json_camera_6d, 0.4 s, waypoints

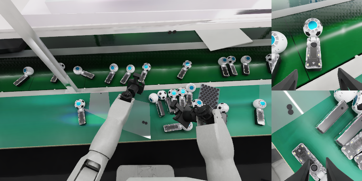R 222 146 746, -37 21 90, 57 -72 40, 24. L 25 -61 920, 38 -51 77, 91 35 -22, 61. Base. Head 0 60. Camera 855, -2 -50 -87
{"right": {"position": [0.222, 0.146, 0.746], "rotation": [-0.733, -0.664, -0.145, 0.570, -0.717, 0.401], "gripper": 0.024}, "left": {"position": [0.025, -0.061, 0.920], "rotation": [0.157, -0.786, -0.598, 0.913, 0.346, -0.215], "gripper": 0.061}, "base": [0.000, 0.000, 0.000], "head": [0.000, 1.053]}

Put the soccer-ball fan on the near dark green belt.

{"right": {"position": [0.221, 0.146, 0.746], "rotation": [-0.732, -0.665, -0.146, 0.571, -0.716, 0.401], "gripper": 0.024}, "left": {"position": [0.022, -0.063, 0.920], "rotation": [0.153, -0.786, -0.598, 0.916, 0.340, -0.212], "gripper": 0.062}, "base": [0.000, 0.000, 0.000], "head": [0.000, 1.054]}
